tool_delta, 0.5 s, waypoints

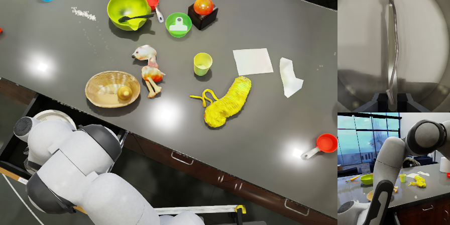R -490 1091 216, 1 100 -1, 80 0 60, 10. Camera 1004, 0 95 31, 100 0 0

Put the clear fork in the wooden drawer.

R502499524500500500490
